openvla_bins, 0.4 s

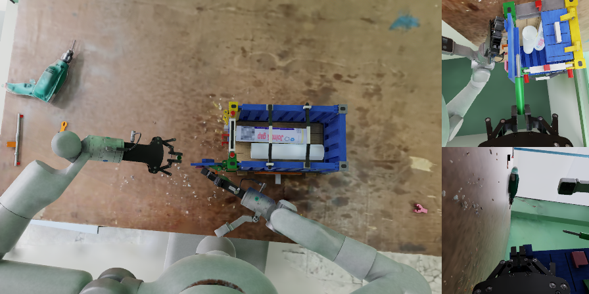R -45 74 1048, -86 -48 19, -19 -5 -98, 4. L -112 26 885, 90 13 42, 11 -99 6, 11. Camera 1150, 0 -12 -99

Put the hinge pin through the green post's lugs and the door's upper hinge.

129 117 144 123 136 147 0 129 132 132 141 122 142 0
